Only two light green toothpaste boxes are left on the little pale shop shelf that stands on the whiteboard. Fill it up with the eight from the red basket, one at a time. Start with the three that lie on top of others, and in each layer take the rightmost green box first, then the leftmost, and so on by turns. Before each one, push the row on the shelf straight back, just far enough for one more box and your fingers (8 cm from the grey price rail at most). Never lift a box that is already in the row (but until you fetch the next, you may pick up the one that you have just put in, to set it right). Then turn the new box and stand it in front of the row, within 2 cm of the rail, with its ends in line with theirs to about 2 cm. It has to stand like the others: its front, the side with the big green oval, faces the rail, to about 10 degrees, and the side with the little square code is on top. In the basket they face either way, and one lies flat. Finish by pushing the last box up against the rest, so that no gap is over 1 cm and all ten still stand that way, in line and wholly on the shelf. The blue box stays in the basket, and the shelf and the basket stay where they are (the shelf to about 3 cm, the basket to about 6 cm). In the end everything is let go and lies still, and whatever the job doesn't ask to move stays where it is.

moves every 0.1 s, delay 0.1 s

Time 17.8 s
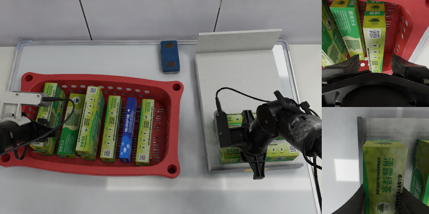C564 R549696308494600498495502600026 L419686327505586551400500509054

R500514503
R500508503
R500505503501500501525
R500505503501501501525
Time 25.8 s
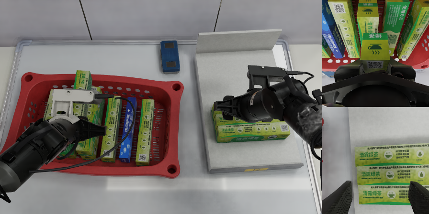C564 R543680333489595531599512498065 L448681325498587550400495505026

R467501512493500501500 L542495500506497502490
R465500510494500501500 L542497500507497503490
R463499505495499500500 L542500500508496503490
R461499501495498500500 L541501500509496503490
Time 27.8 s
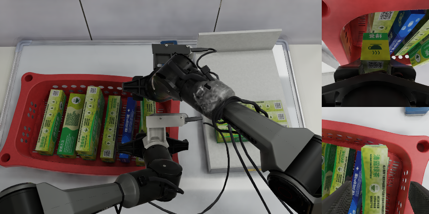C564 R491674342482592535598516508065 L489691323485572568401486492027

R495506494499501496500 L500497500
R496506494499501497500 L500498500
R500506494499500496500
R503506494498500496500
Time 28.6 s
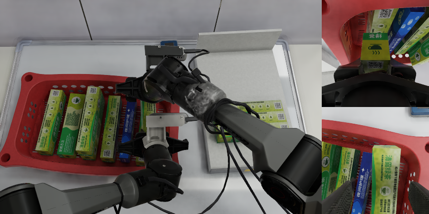C564 R488674342482591536598516509065 L490690323485571568401486493027

R505505495498500497500
R504504496
R503504497
R502503498
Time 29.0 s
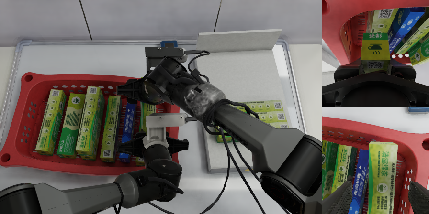C564 R489675341484592535599514508065 L490690323485571568401486493027

hold
hold
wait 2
R498505503502501500500
R497511505503501501500
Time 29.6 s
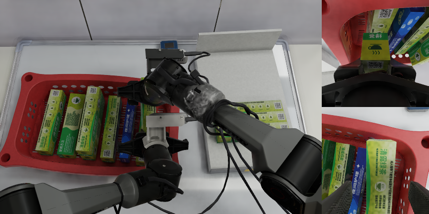C564 R489676341485593535599513508065 L490690323485571568401486493027

R496516508503501501500
R494519510
R494517510
R495514509
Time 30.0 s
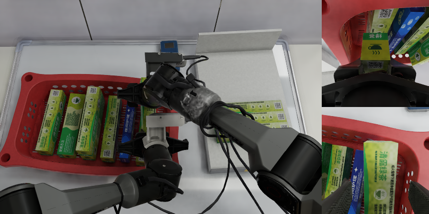C564 R488680342486592537599513507065 L490690323485571568401486493027

R497510508
R499507507
R500504506501500501460
R500502506501500501460
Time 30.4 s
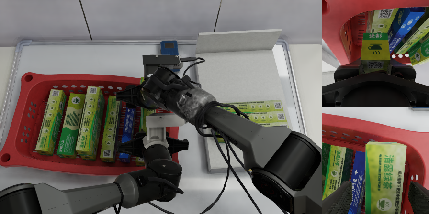C564 R487684343485592537599512508058 L490690323485571568401486493027

R500501505501501501460
R499501505501501501479
R499501505501501501484
R500501505501500501485
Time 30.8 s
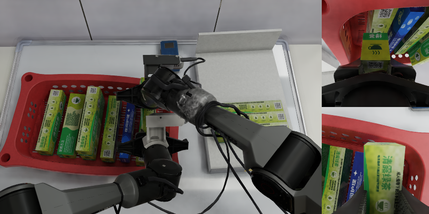C564 R487684343485592537599513508026 L489690323485571568401486492027

R500501505501500501485
R499501504 L500500500500500500529
R499500503 L500500500500500500529
R499500502 L501500499500500500520
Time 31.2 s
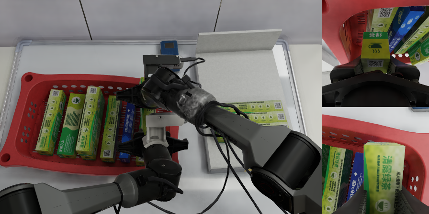C564 R487685344485592537599513508026 L489690324485571569401486493043

R500496500 L500502499
R499494499 L500503499
R499494499 L500502499
R499494499 L500502499
R499495499 L502493490
R499495499 L504484481
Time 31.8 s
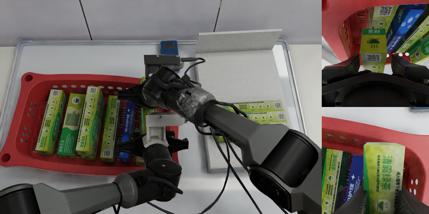C564 R488686345486592537599513507026 L490689323485571569401486493054

R499496499 L498478476500502500500
R499497499 L491475474499503499500
R499499499 L477481480499506498500
L464490484498508499500
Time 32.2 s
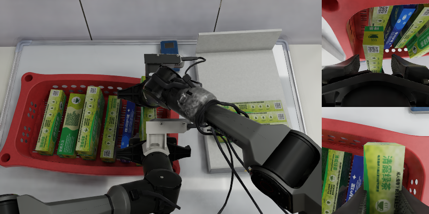C564 R488685345485591538599513507026 L490682317489570570401488496054

R503493496497498500490 L458498492496508499500
R507486494494496500490 L459502499495509497500
R515482489493490500490 L460504507495509497500
R521481485492484499490 L461506510495508496500
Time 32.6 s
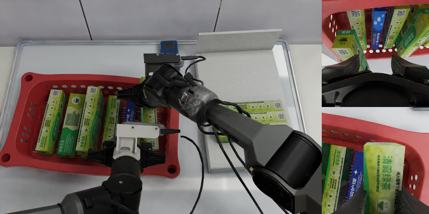C564 R488682343484593534599514510026 L476679314495573569401490504054

R528490482494480497490 L464508513494506496500
R532501479496477495490 L466509516493505495500
R533510477498476494490 L469510520492503495500
R532513478499476494490 L471509524492502496500
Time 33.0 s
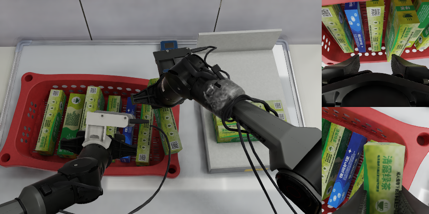C564 R497677337480595525595512530026 L462681319500577564401493509054

R529512479500476495490 L474508527492501496500
R528510480500476496490 L476507530492500496500
R527508478500476496490 L482507531494500496500
R528508477499476497490 L485509530495500496500
